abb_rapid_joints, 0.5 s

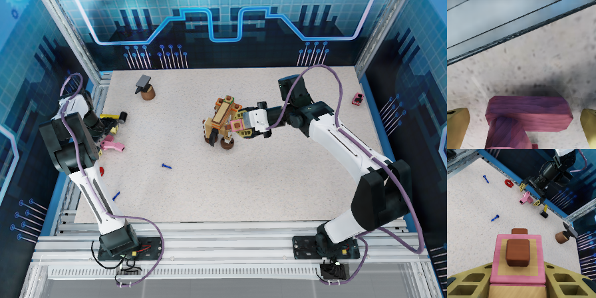R joints 22 87 71 -28 -56 -77, 299 -35 256, 6 92 -39, 81 19 56, 31. L joints 21 128 98 -61 2 -46, 391 460 17, -1 -3 -100, 93 -37 0, 92. Camera -165 -2 933, 49 1 -87, -1 -100 -2
T_ROB_R: MoveAbsJ [21.7,87.1,71.0,-28.2,-55.5,-77.2], vmax, fine, tool0;
T_ROB_R: g_MoveTo 31.0;
T_ROB_L: MoveAbsJ [21.4,127.6,97.7,-60.7,1.6,-46.0], vmax, fine, tool0;
T_ROB_L: g_MoveTo 91.9;

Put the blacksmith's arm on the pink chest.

T_ROB_R: g_MoveTo 17.4;
T_ROB_L: MoveAbsJ [21.5,127.6,98.5,-61.6,1.8,-46.0], vmax, fine, tool0;
T_ROB_L: g_MoveTo 47.1;
